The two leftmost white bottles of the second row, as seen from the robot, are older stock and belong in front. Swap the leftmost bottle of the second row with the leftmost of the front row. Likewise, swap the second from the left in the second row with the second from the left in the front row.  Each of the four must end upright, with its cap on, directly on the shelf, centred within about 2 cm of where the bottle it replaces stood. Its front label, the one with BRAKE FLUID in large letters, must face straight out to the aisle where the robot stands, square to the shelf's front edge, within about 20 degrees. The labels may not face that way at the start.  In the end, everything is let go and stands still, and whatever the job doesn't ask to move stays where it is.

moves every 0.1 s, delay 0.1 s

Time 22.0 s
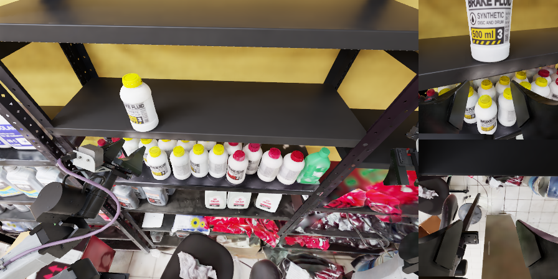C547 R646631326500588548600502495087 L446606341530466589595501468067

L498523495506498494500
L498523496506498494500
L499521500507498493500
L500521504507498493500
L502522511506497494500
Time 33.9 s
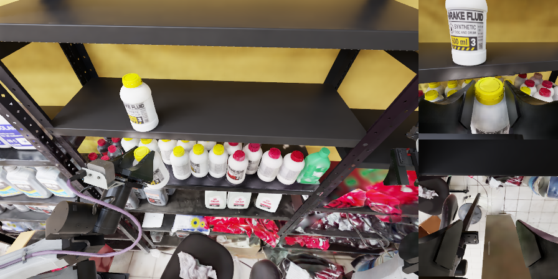C547 R646631326500588548600502495087 L457591332524456586595492470047

L537481509491502518490
L540484509490502519490
L542483508491502519490
L542481507491503518490
L543480507492503518490
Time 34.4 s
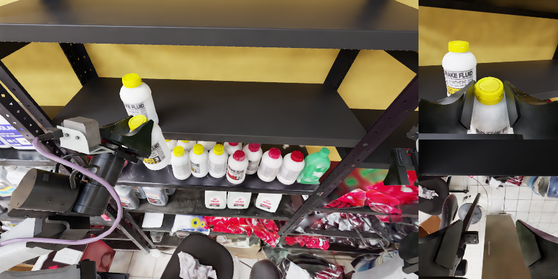C547 R646631326500588548600502495087 L464564332526456586594492468047

L544482510492503518490
L546485512493504517490
L549496518493506517490
L553505523494508516490
L557519532494509516490
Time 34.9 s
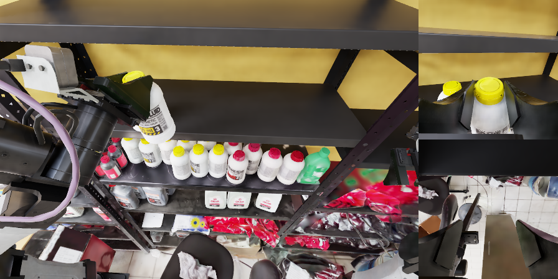C547 R646631326500588548600502495087 L469540333527454585593491465047

L558528540494510515490
L552537534493508515490
L549544536493508514490
L545545538493508512490
L537543546494506510490
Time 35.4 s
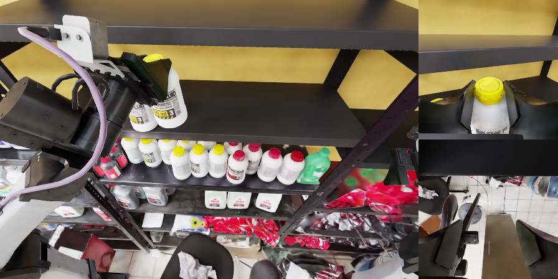C547 R646631326500588548600502495087 L477540343533456583592495461047

L532543548494503509490
L530539537494504508490
L527538528495504506490
L524537523496503505490
L522536520495502504490
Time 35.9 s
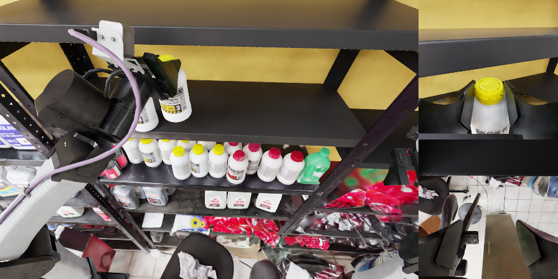C547 R646631326500588548600502495087 L479546354535457584592498461047

L519539518495502505490
L516535513496502504490
L513533511496502503490
L509528508496501503490
L504520505497501501490
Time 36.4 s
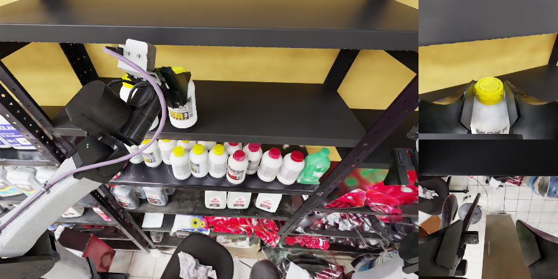C547 R646631326500588548600502495087 L484556358537463585592501460047

L501515503
L500515502498501500490
L501517503
L502517504497501501490
L503516505497501502490
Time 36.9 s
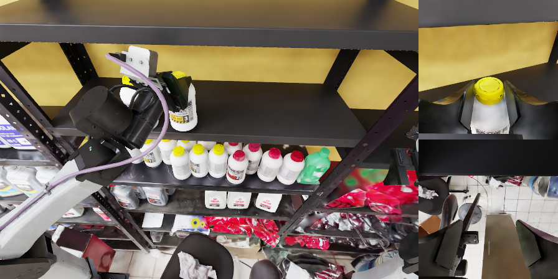C547 R646631326500588548600502495087 L483557357537462585592500460047

L504516505497500502490
L504516505497500502490
L504516505497500502490
L504516505497500502490
L503514505497500502490
L502509504
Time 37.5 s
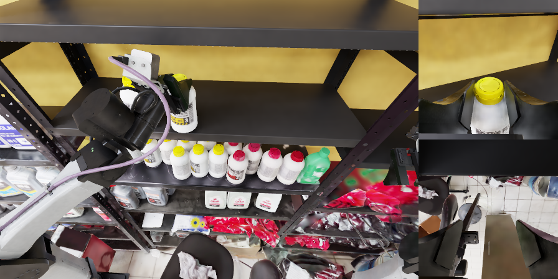C547 R646631326500588548600502495087 L484560358538463585591501460047

L500505502
L501505501
L501505501
L502505502
L502505502
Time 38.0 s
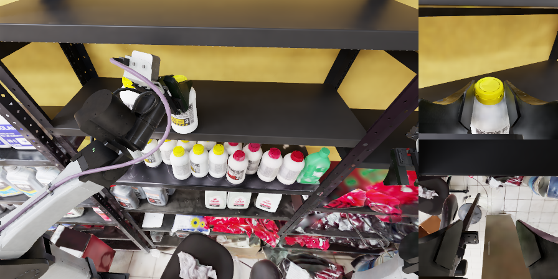C547 R646631326500588548600502495087 L484560358538463585591500460047

L502505501
L502504501
L502505501
L502504501
L502504501
L501504501499500501530
L502504501499500501530
L502504501499500501526
L505513505497500504500
L510522509495500506500
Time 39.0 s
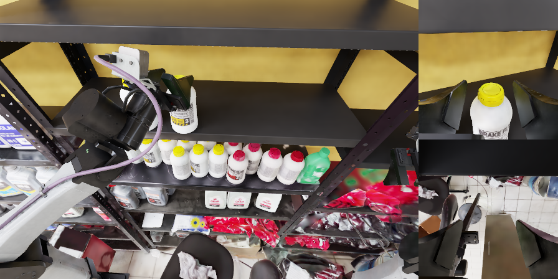C547 R646631326500588548600502495087 L481554355536458583591497459075

L511524510494500507500
L511523510494499507500
L507518505494499507500
L502510499495498506500
L492500485497497503500
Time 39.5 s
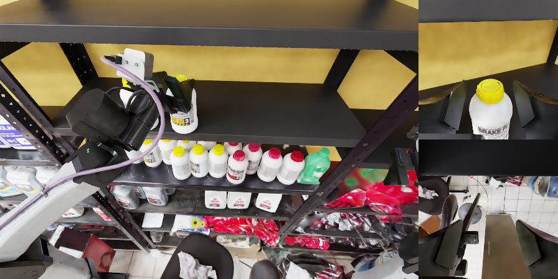C547 R646631326500588548600502495087 L483559357539464585591501459075

L482490474499497500500
L472487464501495498500
L462487458502493497500
L459496463503491496500
L460504471503491496500
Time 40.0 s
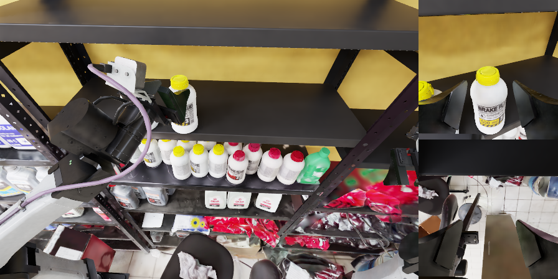C547 R646631326500588548600502495087 L477559345538465586591501460075

L465516482503491496491
L470521487503493496491
L472524490503494495494
L472523492503494495500
L472521494504494494500
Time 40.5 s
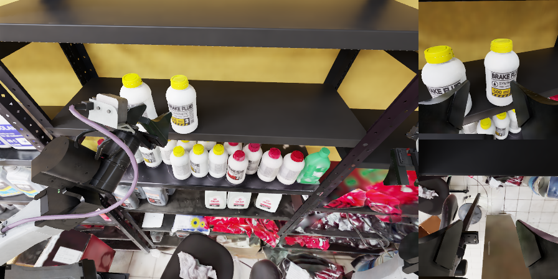C547 R646631326500588548600502495087 L468573340533466588594502465067

L472521496504495494500
L472522497504495494500
L471522498504495494500
L473522497504496494500
L475522497504496494500
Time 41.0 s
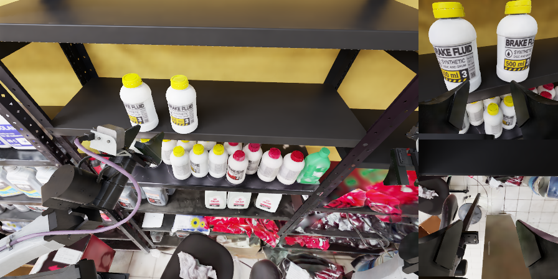C547 R646631326500588548600502495087 L460589340529466590595502470067

L476522497504497494500
L477523497505498494500
L477523497505498494500
L479522496505499494500
L480521496505499493500
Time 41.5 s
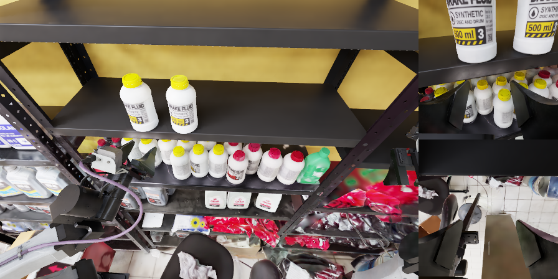C547 R646631326500588548600502495087 L452607341525467591597503475067

L481521496505500493500
L481521497506500493500
L481519498506500493500
L482517503507500493500
L483514507507500493500
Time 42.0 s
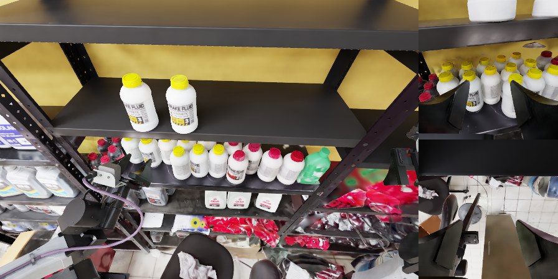C547 R646631326500588548600502495087 L444621343521466592598502478067

L485512513507500493500
L488512518507500494500
L490511525506500496500
L491510528505500496500
L493505529505500496500
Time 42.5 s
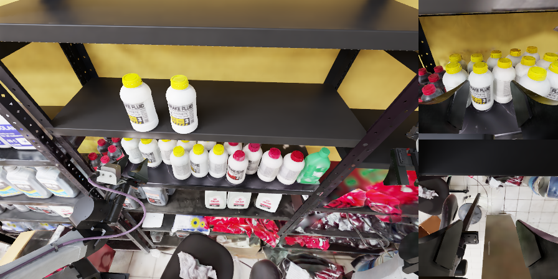C547 R646631326500588548600502495087 L438632353516467593599502483067

L496497525507500496500
L499490520507501496500
L500483517508501496500
L501477515509501495500
L501479514508500495500
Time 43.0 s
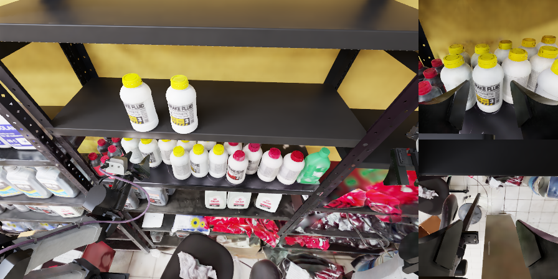C547 R646631326500588548600502495087 L435638363515469594599502485067

L502483512507500496500
L501483508507500496500
L500483507507500496500
L500483507506500497500
L501483509506500497500
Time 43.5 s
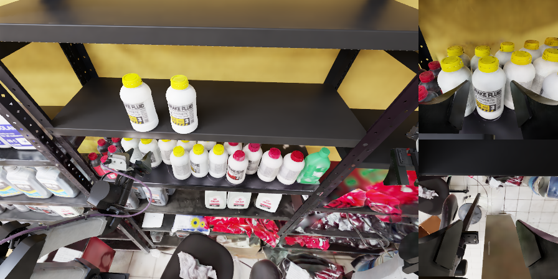C547 R646631326500588548600502495087 L436639367515468594599501485067

L501485509505500497500
L501487509505499497500
L501486506505499497500
L501484503506500497500
L500482502506500497500
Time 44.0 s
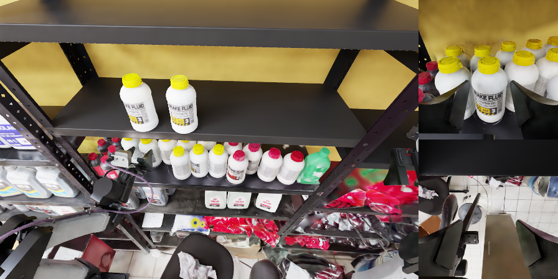C547 R646631326500588548600502495087 L436640369514469594599502485067

L499482501506500497500
L499483501506500497500
L500483501506499497500
L500485501505500497500
L500490501503500498500
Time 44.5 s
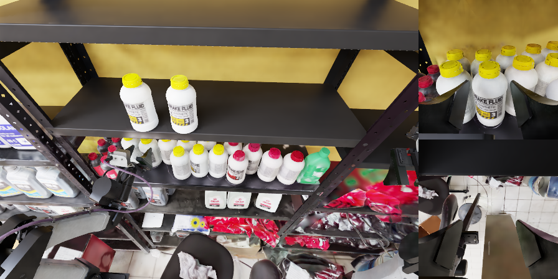C547 R646631326500588548600502495087 L436637369514465593599500485067

L500496500
hold
hold
hold
L501501508500498500500
L501501515
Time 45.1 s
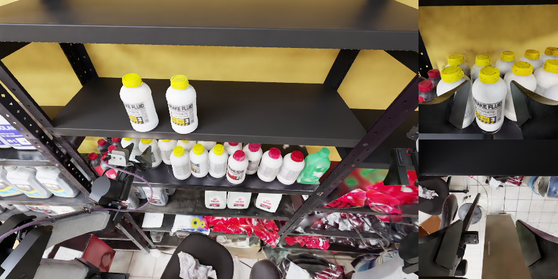C547 R646631326500588548600502495087 L436635371514463592599500485067

L502501522500496500500
L501502523500496500500
L499500518500496500500
L497501515500496500500
L497501512500496500500
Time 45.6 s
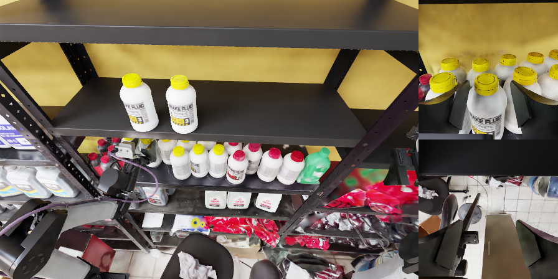C547 R646631326500588548600502495087 L439636378513463592599500486067

L497503513500496501500
L497504511499496501500
L495503508500496501500
L495504507499496501500
L495507507499496501500
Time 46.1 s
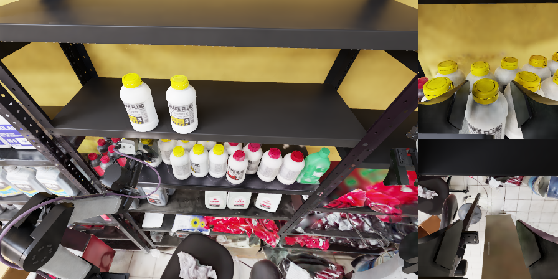C547 R646631326500588548600502495087 L439636382512463592599499487067

L495509508499497501500
L495509507499497501500
L495505504499497501500
L496501502
L496500501
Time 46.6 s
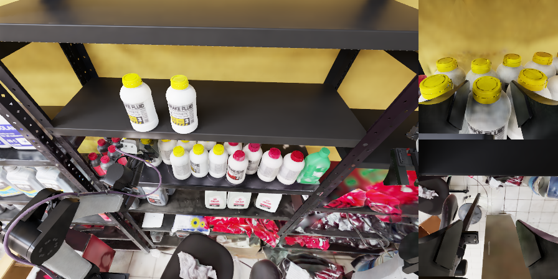C547 R646631326500588548600502495087 L439638383511464593599500488067

L496500501
L496501501
L496500501
L497501501
L498501501
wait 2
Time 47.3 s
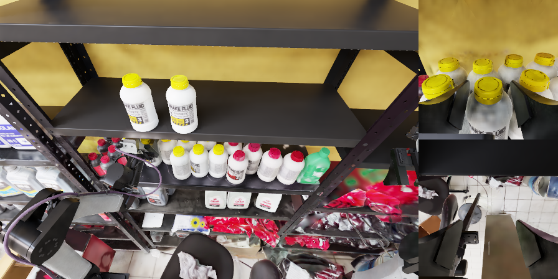C547 R646631326500588548600502495087 L438638383510464593599500489067

hold
hold
L500501500500500500460
L500501500500500500460
L500500500500500500460
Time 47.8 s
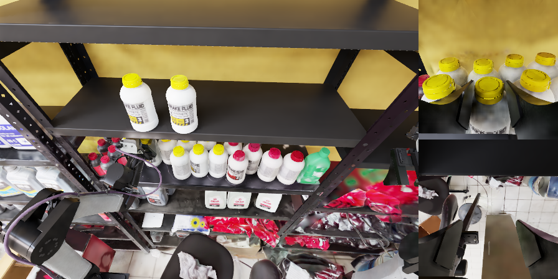C547 R646631326500588548600502495087 L438638383509464593599500490047

L500502500500500500460
L500502500500500500460
L500502500500500500460
hold
hold
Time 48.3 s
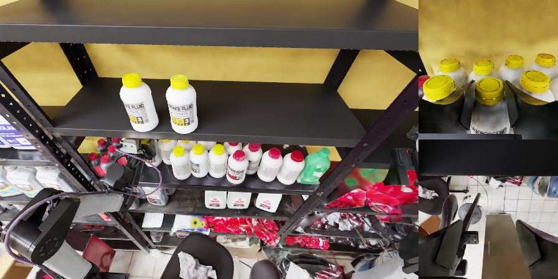C547 R646631326500588548600502495087 L438638384509463593599500490047

L500495500
L500489500
L500489500
L500490500
L500490499
L500490499
L500490499
L500490499
L499490498
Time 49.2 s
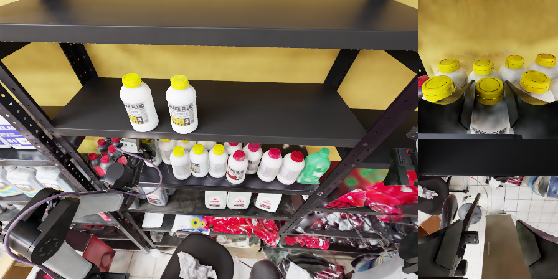C547 R646631326500588548600502495087 L438638384510465593599500490047

L499490498
L499490498
L499490498
L499490498
L499491498503500499490
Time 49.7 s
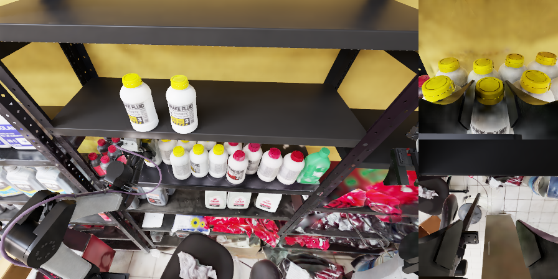C547 R646631326500588548600502495087 L438638384510467594599501490047

L499491498503500499490
L499491498503500499490
L499491498503500499490
L499491498503500499490
L499491498503500499490
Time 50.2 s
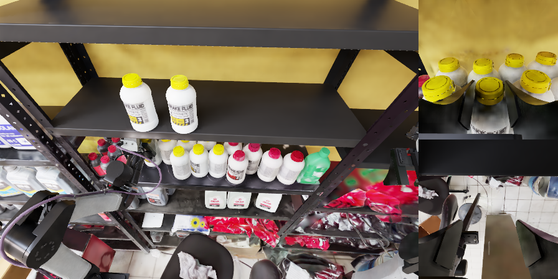C547 R646631326500588548600502495087 L438638384510467594599501490047

L499492499503500499490
L499491499503500499490
L500492499503500499490
L500492499503500499490
L499492499503500499490
L500492499503500499490
L499492499503500499490
L499492499503500499490
L499492499503500499490
L499493499503500499490
L499493499503500498490
L499493499503500498490
L499493499
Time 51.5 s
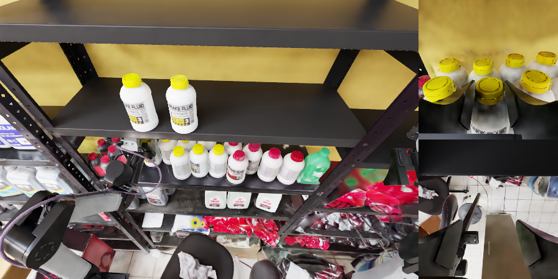C547 R646631326500588548600502495087 L438638384510467594599501490047

L500495499
L500496499
L501497499
L501498500
hold
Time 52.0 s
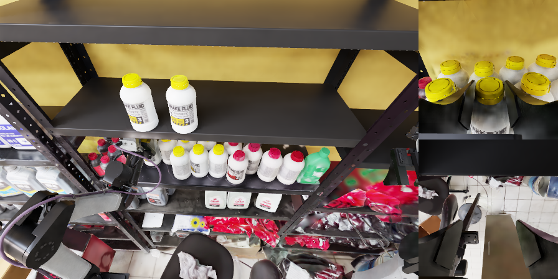C547 R646631326500588548600502495087 L438636384509465593600501490047

hold
hold
hold
hold
hold
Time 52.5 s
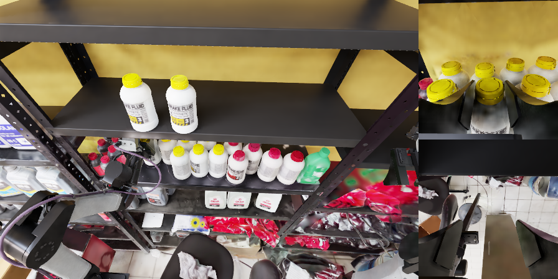C547 R646631326500588548600502495087 L438636384509464593600500491047

L502501493
L504501487499502500490
L507501476499503501490
L508502466498503501490
L514509461497504502490
L518508461497504502490
L521516466495503503490
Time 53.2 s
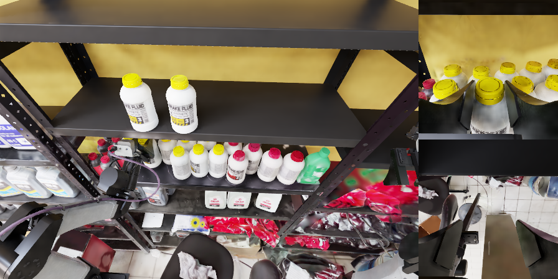C547 R646631326500588548600502495087 L442628372511458590599496487047

L523523470493502505490
L516527481492501506490
L515526484493501507490
L514525486493501507490
L516524485494501507490
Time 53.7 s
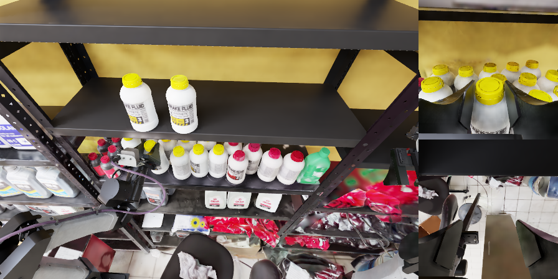C547 R646631326500588548600502495087 L449628365512458590599496485047

L514524488494502506490
L512527489495503506490
L509529491495503506490
L509531492495503506490
L511534494494503507490
